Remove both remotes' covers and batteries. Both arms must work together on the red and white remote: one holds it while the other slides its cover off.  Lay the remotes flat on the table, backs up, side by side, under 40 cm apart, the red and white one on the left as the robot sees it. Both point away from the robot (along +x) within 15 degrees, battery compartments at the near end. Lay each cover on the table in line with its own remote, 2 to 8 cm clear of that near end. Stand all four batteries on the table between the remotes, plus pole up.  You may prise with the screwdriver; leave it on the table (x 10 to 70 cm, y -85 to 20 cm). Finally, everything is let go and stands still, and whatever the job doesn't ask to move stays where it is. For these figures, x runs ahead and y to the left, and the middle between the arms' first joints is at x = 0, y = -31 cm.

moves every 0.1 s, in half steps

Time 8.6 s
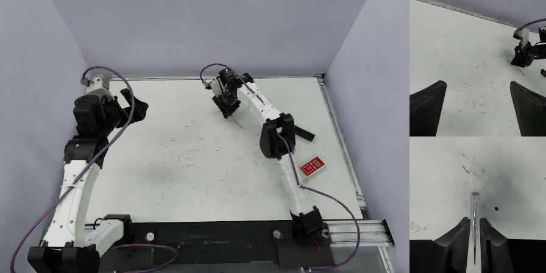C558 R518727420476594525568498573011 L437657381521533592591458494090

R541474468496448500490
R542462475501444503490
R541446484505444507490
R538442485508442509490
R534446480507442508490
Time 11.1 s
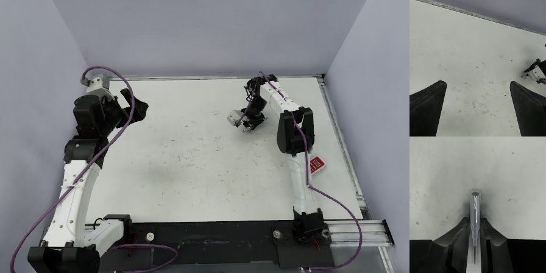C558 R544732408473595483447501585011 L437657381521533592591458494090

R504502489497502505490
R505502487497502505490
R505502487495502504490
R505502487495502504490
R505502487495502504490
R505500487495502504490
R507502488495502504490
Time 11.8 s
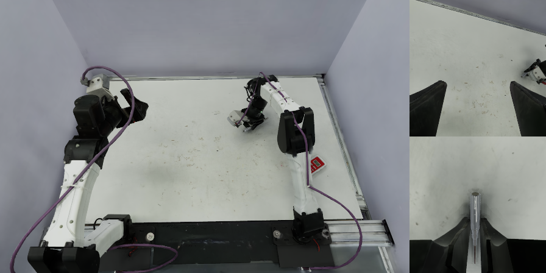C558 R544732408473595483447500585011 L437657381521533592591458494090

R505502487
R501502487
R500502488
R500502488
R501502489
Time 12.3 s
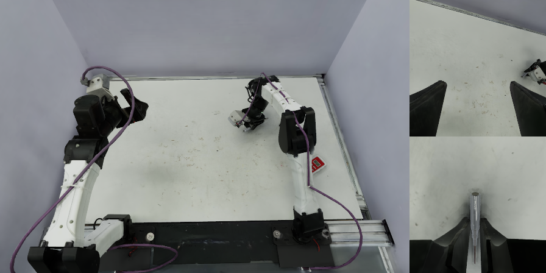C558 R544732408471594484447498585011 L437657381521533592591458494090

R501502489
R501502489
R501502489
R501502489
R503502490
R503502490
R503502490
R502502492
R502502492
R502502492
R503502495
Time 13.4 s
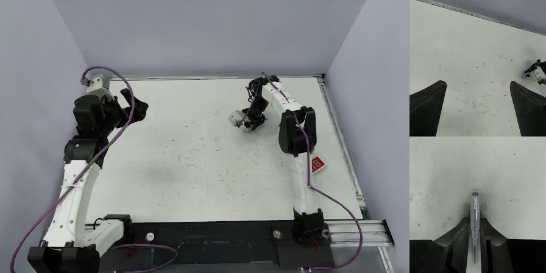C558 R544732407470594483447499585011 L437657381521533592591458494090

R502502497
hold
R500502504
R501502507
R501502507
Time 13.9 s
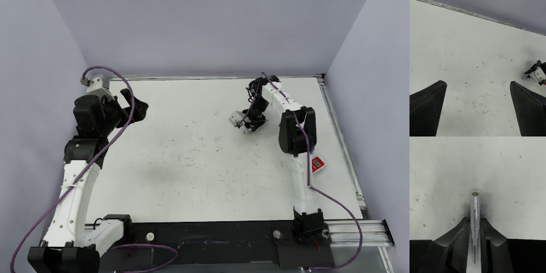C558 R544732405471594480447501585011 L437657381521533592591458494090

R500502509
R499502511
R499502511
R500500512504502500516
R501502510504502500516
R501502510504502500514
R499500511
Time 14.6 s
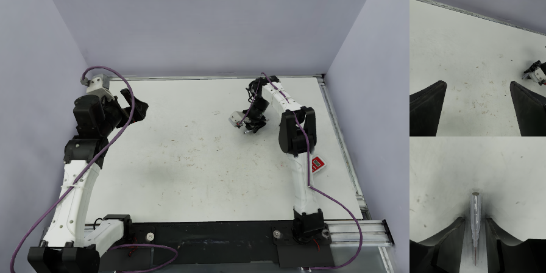C558 R544732405471594480448502585026 L437657381521533592591458494090

R499500511
R498500508
R498500508
R498468508
R501436507
R508414502506512501500
R516400493508526502500
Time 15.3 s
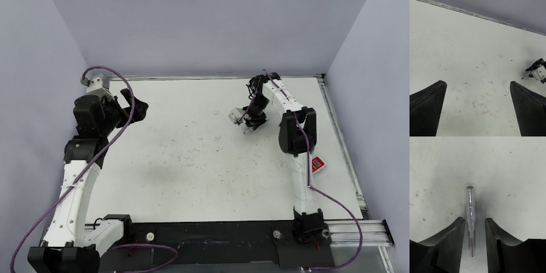C558 R544728407470594483450500587026 L437657381521533592591458494090

R525416473505540503500
R529416468510550503500
R528416479517556507500
R523422492521558507500
R521434496522558510500
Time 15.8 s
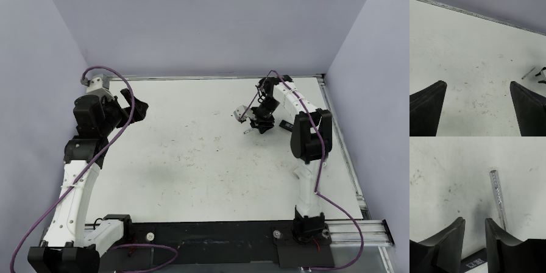C558 R551721398468594490477502597026 L437657381521533592591458494090

R519442495522558510500
R519446495522558510500
R519444499522558510500
R520446502525558509500
R522452501523558508500
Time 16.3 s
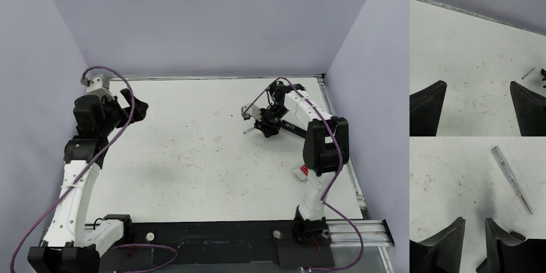C558 R556719392466594506512498599026 L437657381521533592591458494090

R524458498523560508500
R527458501522560506500
R530460503523560504500
R532458504526560503500
R533460503526560503500
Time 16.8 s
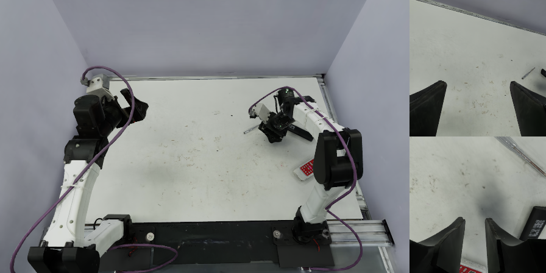C558 R562718386469593520545496589026 L437657381521533592591458494090

R533460503524560502500
R534460505524560502500
R535462506524560502500
R537464503524562502500
R538464501524562502500
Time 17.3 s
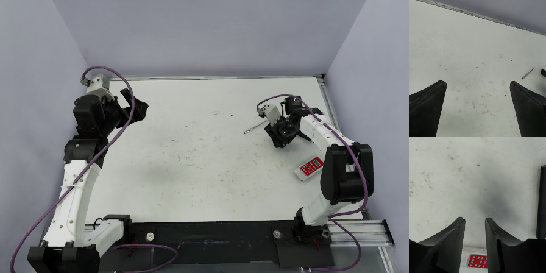C558 R567718381478592533573493568026 L437657381521533592591458494090

R539462504525562500500
R539464504525562500500
R539464504525562500500
R541466500525562500500
R541466500525562500500
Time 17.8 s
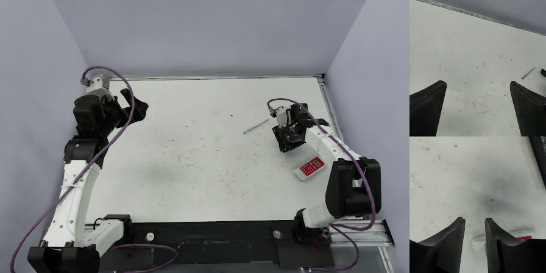C558 R573717375491590542592491538026 L437657381521533592591458494090

R543464501525562500500
R543466501525562500500
R544466500523562499500
R545468498523562499500
R544468495524562498500
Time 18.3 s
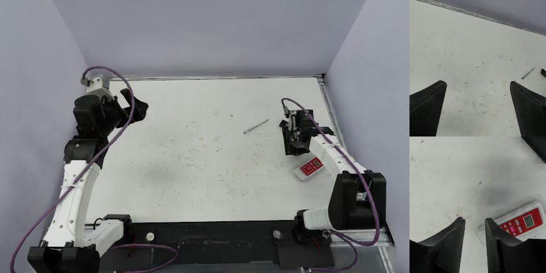C558 R579717370506589546600491504026 L437657381521533592591458494090

R545470493524564498500
R545470493523564497500
R547472494523564497500
R549476491520564497500
R548484484520564497500
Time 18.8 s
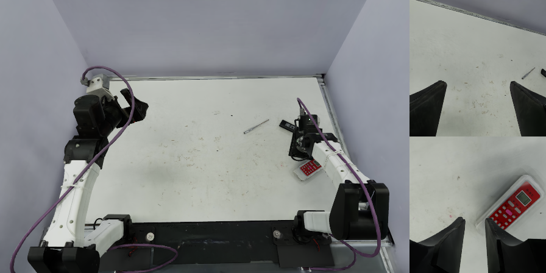C558 R585717366521586546595493469026 L437657381521533592591458494090

R550486480518564496500
R550490478518564496509
R549492479516564496509
R539488488515548495507
R536488489515544495520
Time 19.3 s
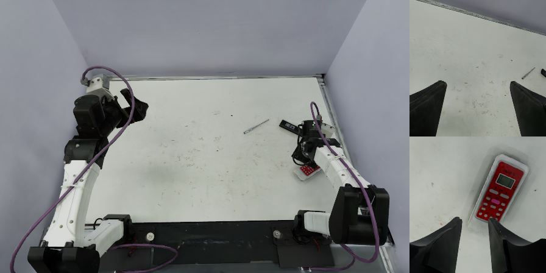C558 R591719361534586539579496439037 L437657381521533592591458494090

R535486490514540492520
R537488487514540492514
R532484493512530491500
R531482494512528491524
R528482495511526493524
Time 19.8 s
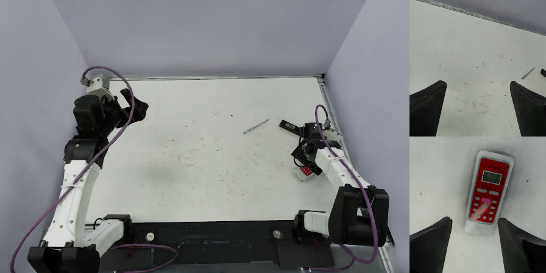C558 R594721359540585535567499426069 L437657381521533592591458494090

R530484492511528493517
R531486490509528492500
R529486489509526492500
R526482494509520489500
R523482497509514489500
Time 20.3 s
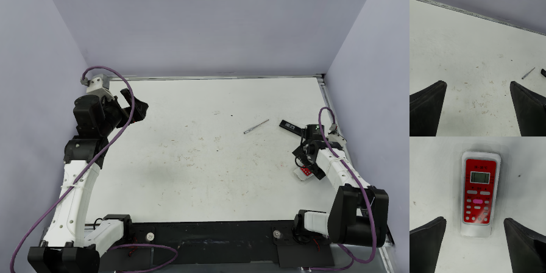C558 R596722357543585531558500418078 L437657381521533592591458494090

R521480500507508488500
R520478502506506490500
R519478504506506490500
R519478504506506490500
R516478504508504491500
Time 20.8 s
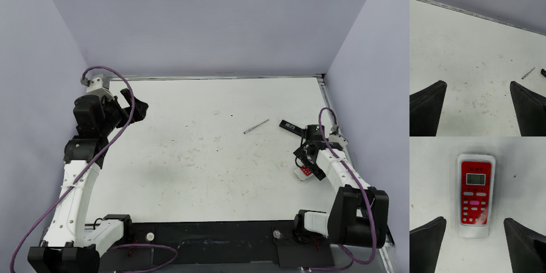C558 R597721356546584530555500417078 L437657381521533592591458494090

R510482506507502492500
R506488506
R502496504
R500500504
R500500504
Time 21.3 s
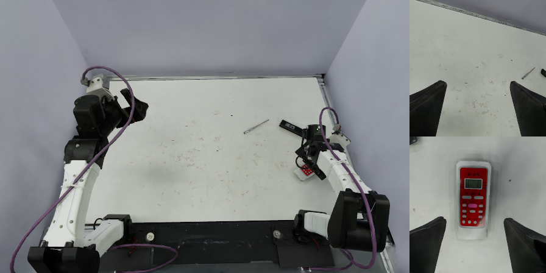C558 R598719357549582531554500416078 L437657381521533592591458494090

R499500506
R500500504
R497500505
R497500505
R498500503
R500500504
R500500504
R500500504
R499518506500502500500
R498532508
R499538506
R500540500499504502500
R499540495
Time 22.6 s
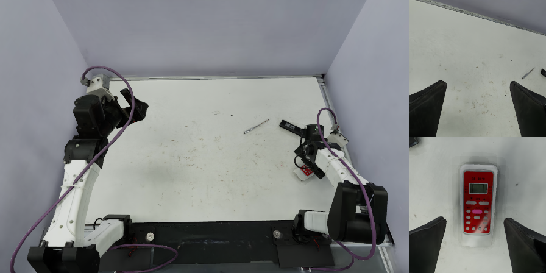C558 R599723359549582532554500416078 L437657381521533592591458494090

R498540492
R497536489
R498532487
R498530487
R498532487
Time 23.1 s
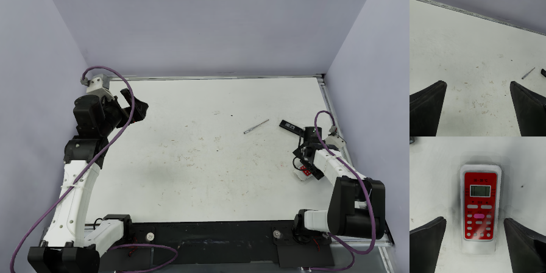C558 R599726360548581532554501416078 L437657381521533592591458494090

R497536485
R497530485
R497522485
R499516486
R499514486
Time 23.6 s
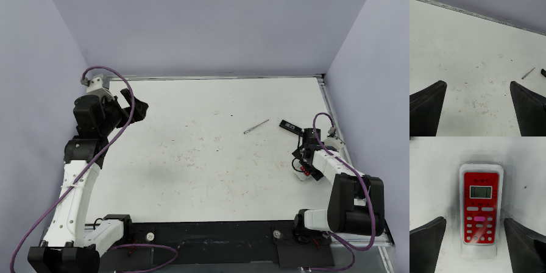C558 R599729360548581532554501416078 L437657381521533592591458494090

R498516483
R498516483
R498514483
R499508490
R500504496
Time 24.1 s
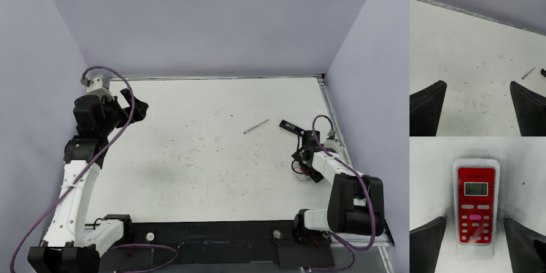C558 R598730358548582530553500415078 L437657381521533592591458494090

hold
hold
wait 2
R500500500501500498460
R500500500501500498460
R500500500501500498469
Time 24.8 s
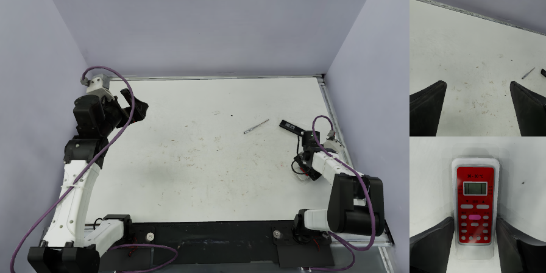C558 R598731358548582530553500415053 L437657381521533592591458494090

R500498500500500500483
R500498500500500500483
R500498500500500500483
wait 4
R500468500 L518514505494508490500
R497438501 L535526511488516481500
R497436501 L537528512486518480500
R477420517508492509490 L546534512484522475500
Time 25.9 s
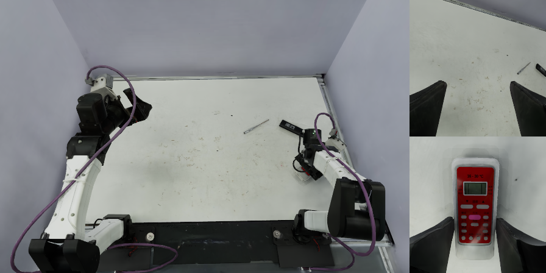C558 R598726357548583529552499415053 L440661382527537589588453493090

R455422523511484520490 L552528509486526471500
R451436518509484524490 L546520508490522473500
R430444527513476533490 L552526509487526470500
R414456529514470540490 L556534511485528466500
R396460533514464547490 L564538513482532462495
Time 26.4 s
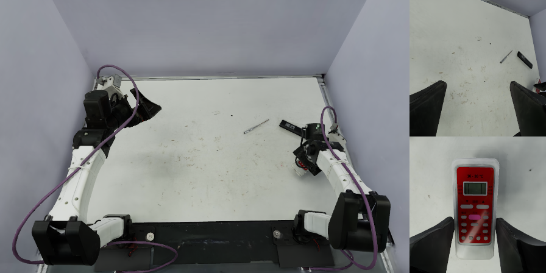C558 R591719359535586536558510419053 L449666384544539581578439486090

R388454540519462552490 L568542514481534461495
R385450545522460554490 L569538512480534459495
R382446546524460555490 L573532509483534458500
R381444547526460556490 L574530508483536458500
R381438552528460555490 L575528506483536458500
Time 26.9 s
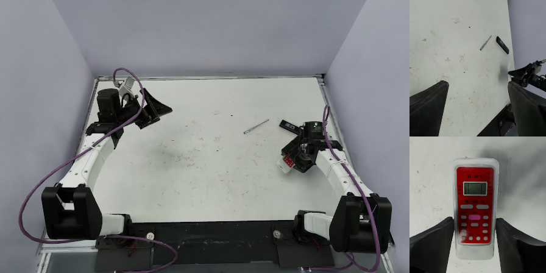C558 R574717362504590544565531431053 L459676388565537566560421486085

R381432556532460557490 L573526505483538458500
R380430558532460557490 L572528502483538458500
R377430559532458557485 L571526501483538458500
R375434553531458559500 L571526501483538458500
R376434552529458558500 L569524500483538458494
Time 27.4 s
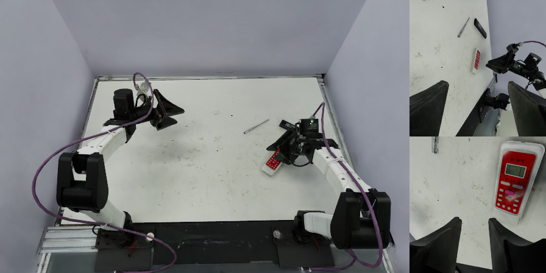C558 R557712368471581551564556447035 L472684392584528547537408489084

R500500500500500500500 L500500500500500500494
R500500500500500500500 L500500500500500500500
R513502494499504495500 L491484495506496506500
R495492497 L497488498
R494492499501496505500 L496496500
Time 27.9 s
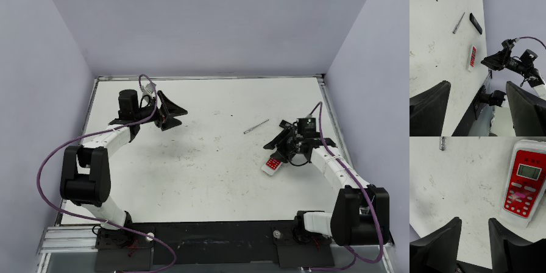C558 R556712369470580552564557448035 L474686392585527545534407490079

R492490498501496505500 L496498500
R499498495500500491508 L496498500
R505506491498504476508 L497498501
R511512488495506460515 L498498499
R514512487494508453509 L498496499
R521510491496510450514 L498498499
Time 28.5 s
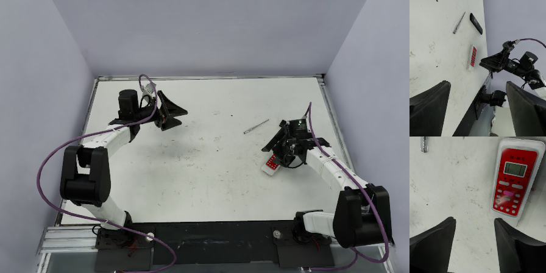C558 R557716366486586549572543445052 L474686392585527545535407489079

R527506497498514446509 L498496499
R529502502499514444515 L498496499
R529502505499516444509 L498496499
R531508506498516443514 L498496499
R532512504498518443509
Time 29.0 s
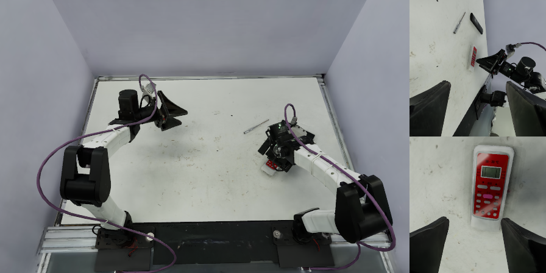C558 R560721364518587546578516440072 L474686392585527545535407489079

R528518507500514456508 L498496499
R522518510503512470500 L498496499
R518516513505508482500 L498496499
R509516512504504489500
R502522508504502493500
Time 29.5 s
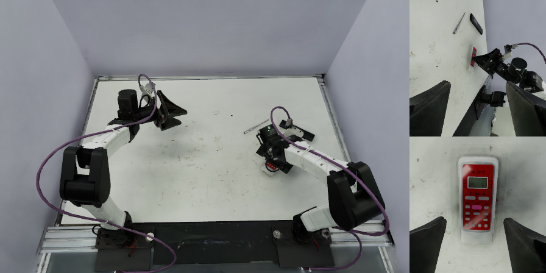C558 R564724365533583544576504436077 L474685392585527545535407489079

R500524504
R499524502
R498522503
R496524502
R496520502
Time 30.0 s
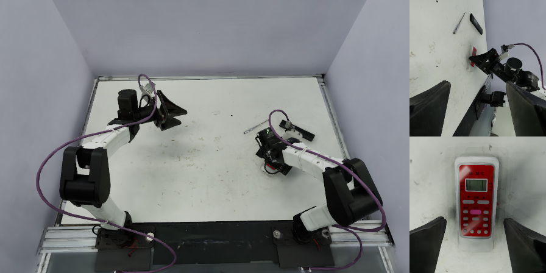C558 R564728365534583544576504435077 L474685392585527545535407489079

R496514502
R496506502
R497504501
R498504499
R498504499
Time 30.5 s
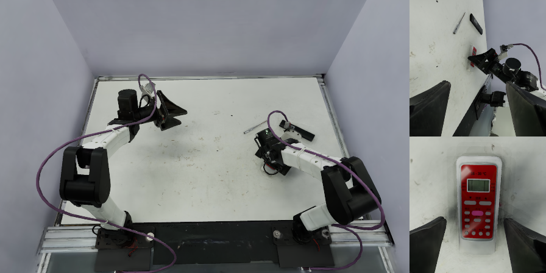C558 R563729365534582545576504435077 L474685392585527545535407489079

R501504498
hold
hold
hold
hold
R500500500498500499460
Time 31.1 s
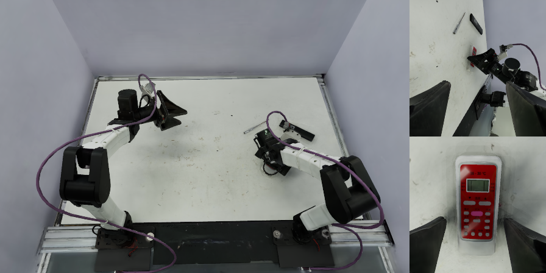C558 R564730365535582545576503435072 L474685392585527545535407489079

R500500500498500499460
R500500500500500500469
R498500499500500500483
R498500499500500500483
R498500499500500500483
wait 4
R503472499 L517510503494508490500
R506442501497500498490 L534518505489516480500
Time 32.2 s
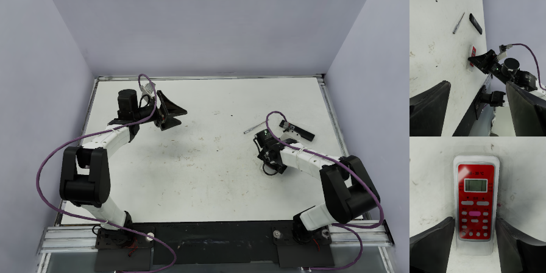C558 R564729365536582544576502435053 L474685392586525544533406489079

R490420506499494513490 L547526506485524471500
R469400519505486528490 L556532507482530467500
R449408524512480544490 L561522502484532463500
R441424524511474550490 L563506499490532462500
R434444522510470552490 L562496501492532461500
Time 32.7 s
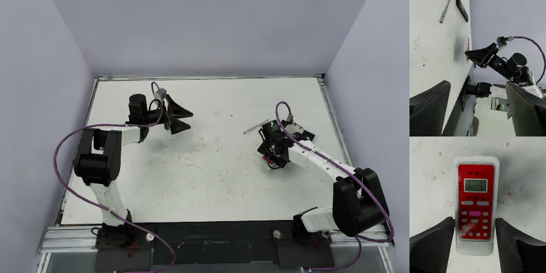C558 R559719366520586547579514440053 L482694393594514530515401500079

R427450527511466554490 L559490501494532462500
R420444535516464557490 L545482502498524471500
R416438542520464562490 L529476498504516481500
R414434543524464562490 L516472496507510488500
R414432543526464563490 L512474500508506493500
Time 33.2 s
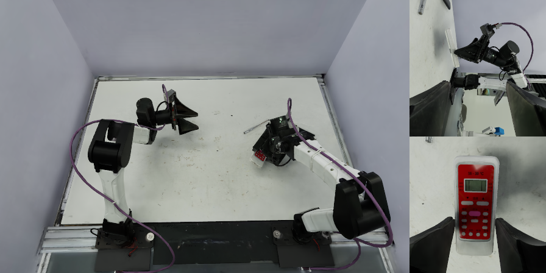C558 R548716369488587548578538451053 L487694393598502519501400502079

R414430541526464563490 L511484501505504496500
R416432538526464563490 L510494503
R418436534524464562490 L508498502
R418442531523462561490 L508504502
R419446530523462561490 L506508501
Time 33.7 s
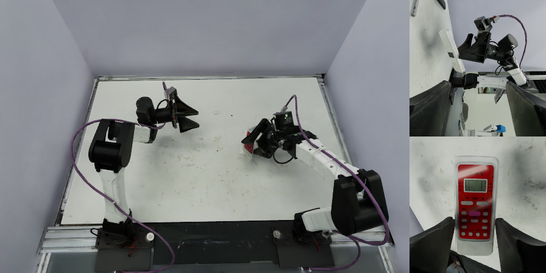C558 R536709374455574550568565466053 L488692394598500518500400500079

R420442528522462563490 L503508502
R422436527523464564490 L501504503
R422430527524464567490
R425426526526466568490
R427424523526464568490
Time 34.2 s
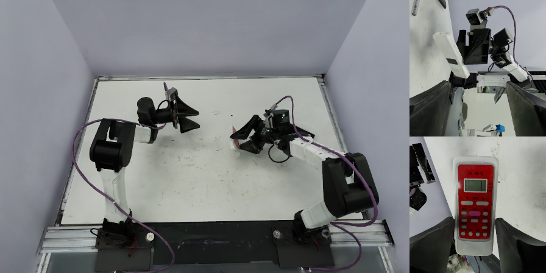C558 R523707378428554544549584477053 L488692394598500517500400500079

R430420522527464566490
R431416520529464567490
R438414515529466562490
R443416507529466558490
R448418498529468551490
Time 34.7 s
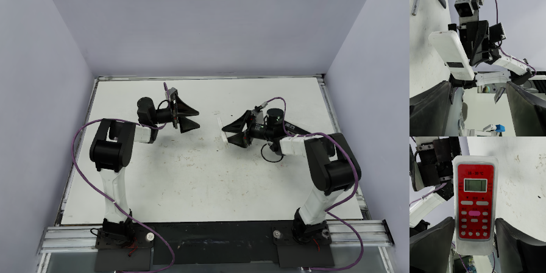C558 R513703384411527538522596484053 L488692394598500517500400500079

R463424493528472539490
R473426491528476532490
R478428494527478529490
R478434494526478526490
R477442496525478526490
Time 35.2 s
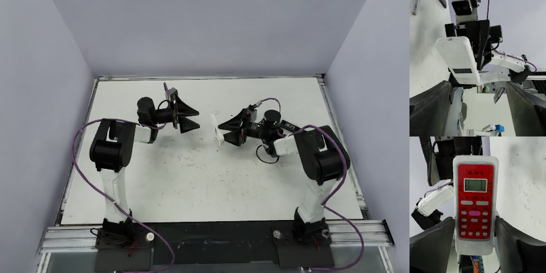C558 R508700384406512533508599488053 L488693394598500517500400501079

R476440498526480524490
R477434501529480526490
R482436499529482521490
R489442496528484516490
R495448493525486512490
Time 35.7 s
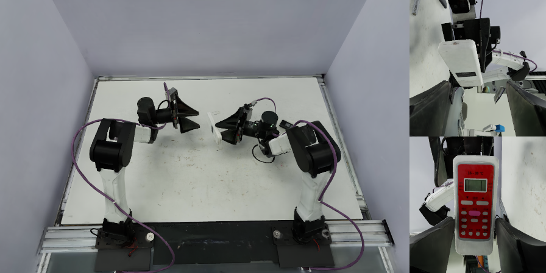C558 R505698385404503529500599489053 L488693394598500517500400501079

R497450494525488509490
R497454494523488508490
R497458494522490506490
R499466495520492505490
R500478496514494503490
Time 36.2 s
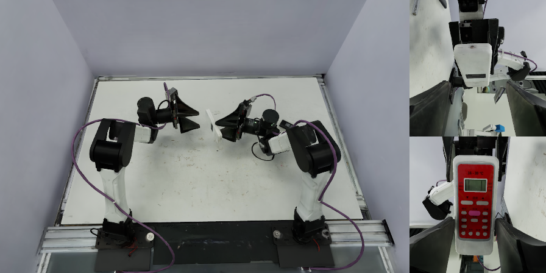C558 R505693384403498525497600497053 L488693394598500517500400501079

R500486496508496502490
R500492500
R501498503
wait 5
L516496504
L530496508
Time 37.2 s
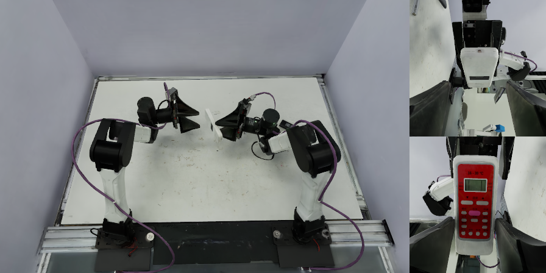C558 R504692384403496523496600500053 L489692394599500517500400500079

L538494510
L532502509499498502500
L524510511496494502500
L520514514495494501500
L520512514496494502500
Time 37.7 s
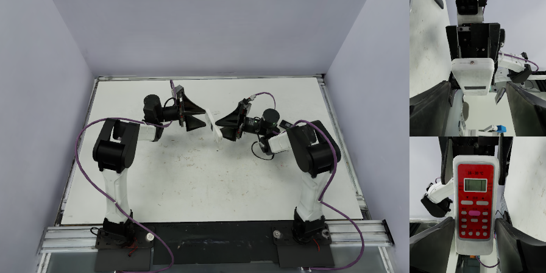C558 R504692384403496523496600500053 L495690394599500516500400498079

L519508515497494501500
L521512512496494502500
L521512512495496501500
L518514513495496501500
L512514511
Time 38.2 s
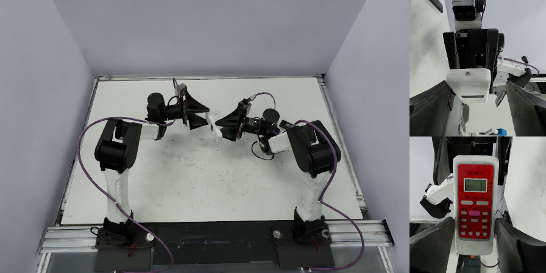C558 R504692384403497523496600499053 L498690396599500517500400498079

L507516508
L503514506
L503514506
L501512505
L502508504
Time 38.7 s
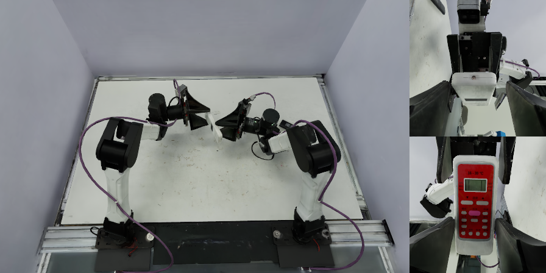C558 R504692384403497523496600499053 L498692396598501518501400500079

hold
hold
hold
hold
L498498499503500499460
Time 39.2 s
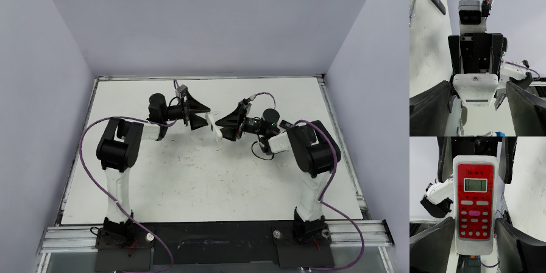C558 R504692384403497523496600499053 L499692397598501519501400501073

L498498499502500501460
L499498497502500501469
L499496497500500500483
L499496497500500500483
L499496497500500500483
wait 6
